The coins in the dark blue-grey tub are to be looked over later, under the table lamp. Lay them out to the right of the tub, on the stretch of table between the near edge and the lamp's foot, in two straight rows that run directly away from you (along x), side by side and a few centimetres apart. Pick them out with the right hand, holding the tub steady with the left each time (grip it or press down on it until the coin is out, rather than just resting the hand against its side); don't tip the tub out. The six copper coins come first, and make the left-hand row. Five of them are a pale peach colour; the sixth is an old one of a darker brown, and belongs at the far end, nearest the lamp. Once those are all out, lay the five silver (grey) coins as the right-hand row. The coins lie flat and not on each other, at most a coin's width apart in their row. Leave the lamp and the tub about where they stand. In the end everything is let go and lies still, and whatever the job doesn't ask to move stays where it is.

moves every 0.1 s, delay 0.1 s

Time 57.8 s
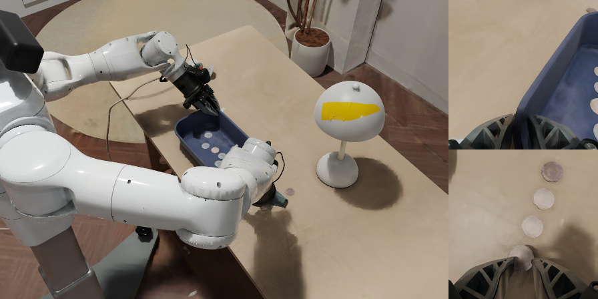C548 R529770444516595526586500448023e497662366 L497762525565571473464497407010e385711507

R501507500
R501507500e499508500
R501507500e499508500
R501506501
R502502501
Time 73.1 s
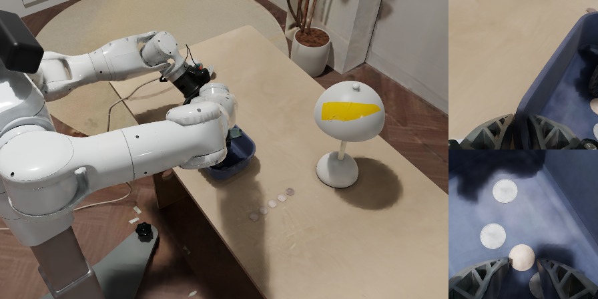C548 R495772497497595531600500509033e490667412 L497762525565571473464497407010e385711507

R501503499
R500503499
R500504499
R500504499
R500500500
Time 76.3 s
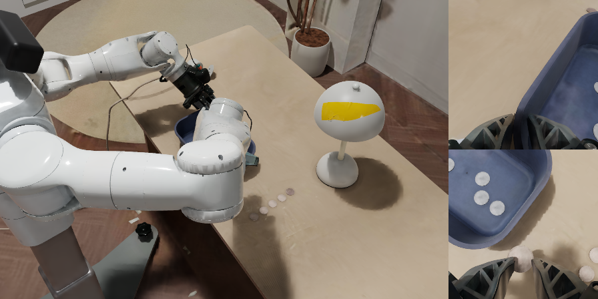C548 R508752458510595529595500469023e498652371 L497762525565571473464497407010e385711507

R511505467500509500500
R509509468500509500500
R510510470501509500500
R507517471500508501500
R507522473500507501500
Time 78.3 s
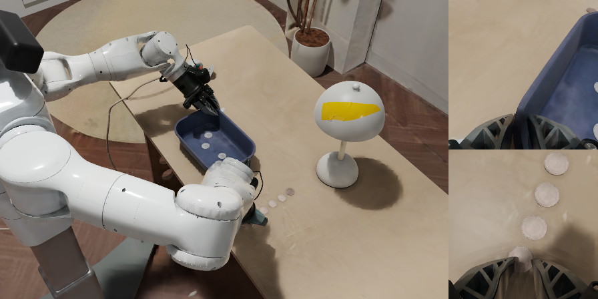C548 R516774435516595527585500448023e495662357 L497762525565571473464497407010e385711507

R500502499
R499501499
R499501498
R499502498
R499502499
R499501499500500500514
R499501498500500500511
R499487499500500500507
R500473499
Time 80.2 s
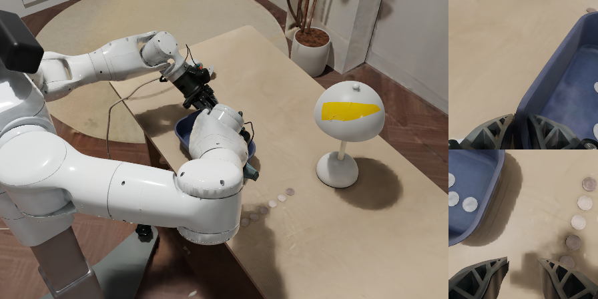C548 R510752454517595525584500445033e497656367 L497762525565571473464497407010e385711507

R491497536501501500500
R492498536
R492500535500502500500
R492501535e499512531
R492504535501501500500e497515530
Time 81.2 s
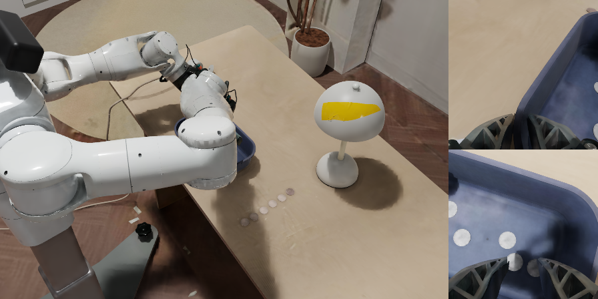C548 R502758487518595525581500442033e495665399 L497762525565571473464497407010e385711507

R499515512
R496517512
R499510506
R500509503e497510503
R501510502
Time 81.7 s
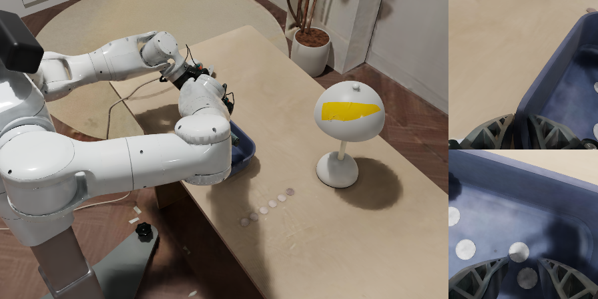C548 R501764491519595525581500441033e493669404 L497762525565571473464497407010e385711507

R499510502
R499507502
R500506502
R500507501
R500507501
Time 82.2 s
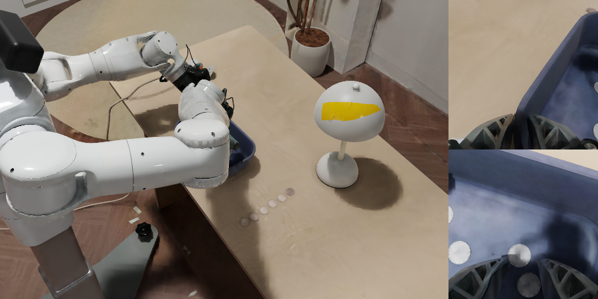C548 R501769492518595525581500441033e492672405 L497762525565571473464497407010e385711507

R500507501
R500504501
hold
hold
hold
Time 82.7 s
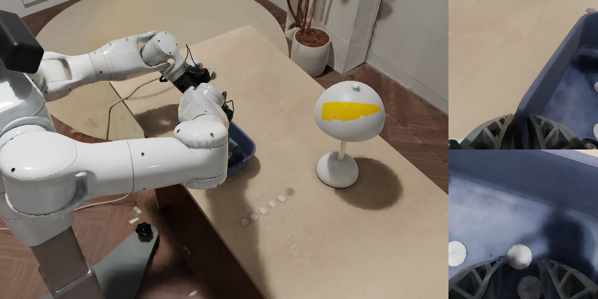C548 R501771492518595525581500441033e492674405 L497762525565571473464497407010e385711507

hold
R500502500
R499505500
R498506499
R498505499
R500504499
R500503499
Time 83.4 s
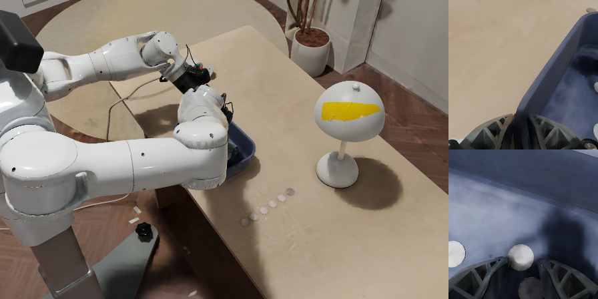C548 R500772492518595526581500441033e491674405 L497762525565571473464497407010e385711507

R500503499
R500502500
R500503500
R500500500
R500500500
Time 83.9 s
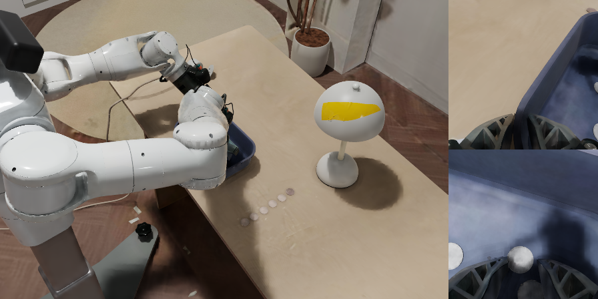C548 R501773492519595526581500441033e491675406 L497762525565571473464497407010e385711507

hold
hold
hold
hold
R500500500500500500483
R500501500500500500483
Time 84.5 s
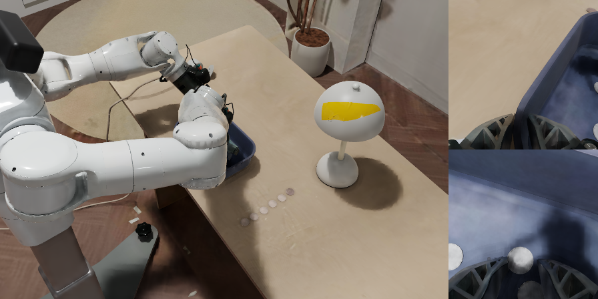C548 R501773492519595526581500441030e491675406 L497762525565571473464497407010e385711507

R499501500500500500490
R499500500500500500494
R499500500500500500494
R499501500500500500494
R500486499500500500504
R501471498
R509461497
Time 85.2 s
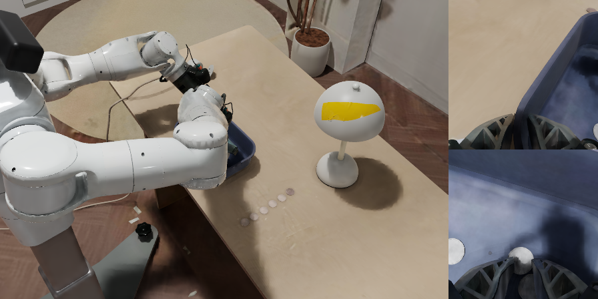C548 R500769491518595525581500441023e492673404 L497762525565571473464497407010e385711507

R514462495
R521469489501502499500
R524473486e508491478
R528479482501502500500e507495476
R528483482501502500500
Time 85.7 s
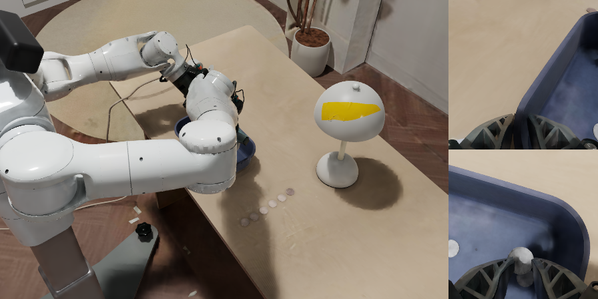C548 R508756485519595525580500440023e496666396 L497762525565571473464497407010e385711507

R530488481500503499500
R530489481
R531492479501502500500
R533494478501503500500
R533497477500503499500
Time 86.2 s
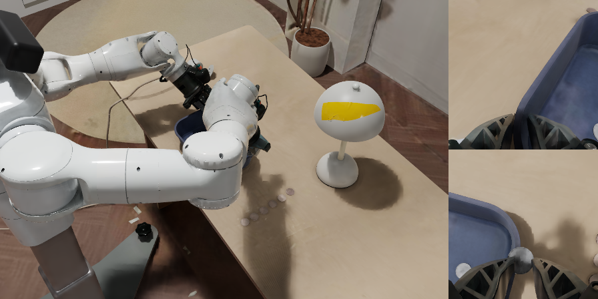C548 R522752476519595525578501437023e498664386 L497762525565571473464497407010e385711507

R533498478500503499500
R533499477500503499500
R533500477500503499500
R532502477500503500500
R532504477500503500500
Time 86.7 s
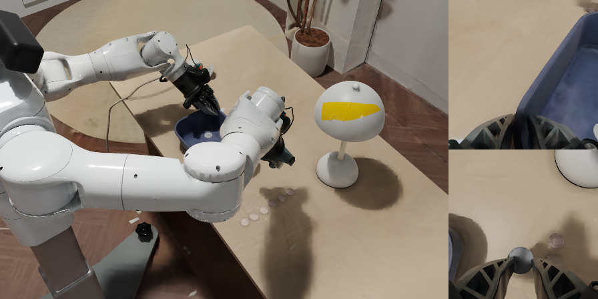C548 R538752464520595524575501434023e498664380 L497762525565571473464497407010e385711507

R531509476499503500500
R530512477499503500500
R528517478499503499500
R526520480500503499500
R514514488
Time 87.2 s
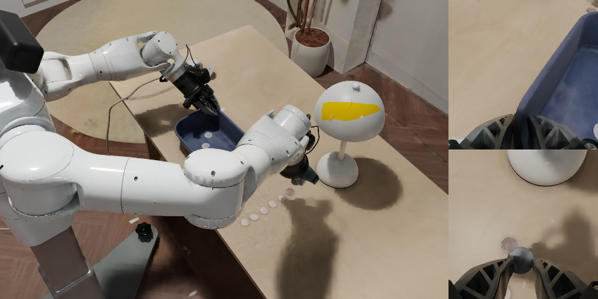C548 R551758454521595523573501431023e498665379 L497762525565571473464497407010e385711507

R510515492
R509518495e499503510
R509520492e499504511
R507510494
R505508497
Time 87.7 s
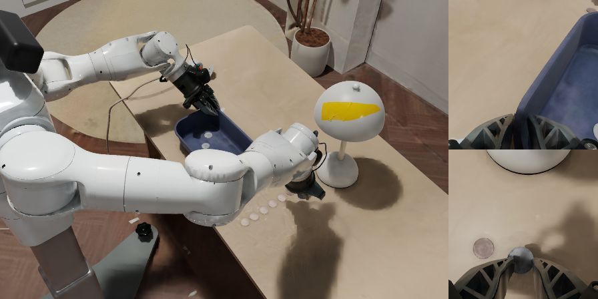C548 R556767451521595523572501430023e498669382 L497762525565571473464497407010e385711507

R502510499500501500500
R501511499
R502509500
R502507499
R502507499
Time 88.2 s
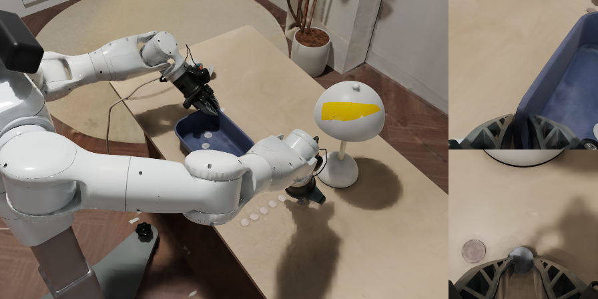C548 R556771451521595523571501430023e497671384 L497762525565571473464497407010e385711507

R502507499
R502507500
R502504499
hold
hold
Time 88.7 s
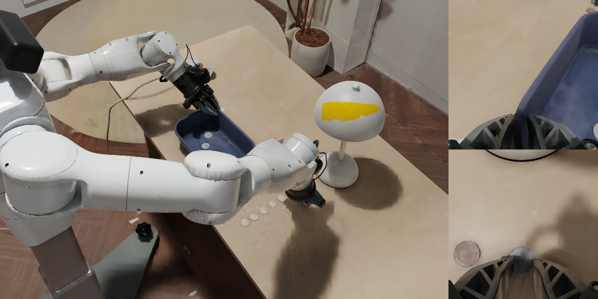C548 R556774451521595523571501430023e497673385 L497762525565571473464497407010e385711507

hold
hold
R500500499499500500514
R500500499499500500511
R500486499500500500507
R500471499
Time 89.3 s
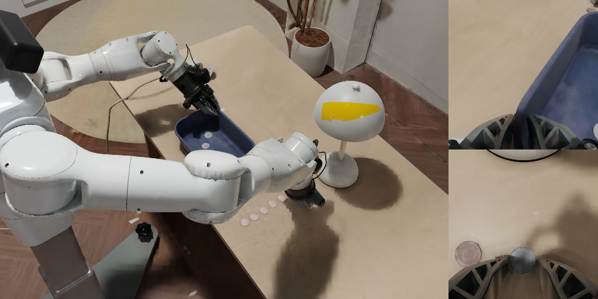C548 R556773450521595522571500430033e497671384 L497762525565571473464497407010e385711507

R496462507
R490461515
R482467520501498500500
R479471522
R475477524501497500500
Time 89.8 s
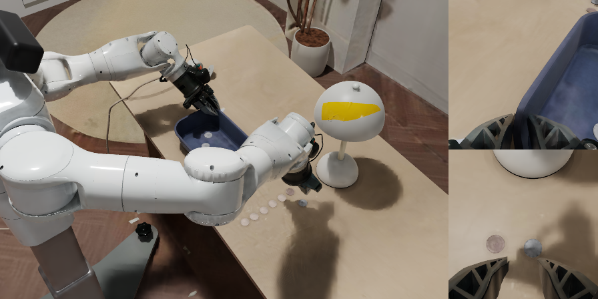C548 R551759453521595521571500430033e498665380 L497762525565571473464497407010e385711507

R474481524501497500500
R472485524
R471487526501497499500
R470489527501497500500
R471490527501497500500
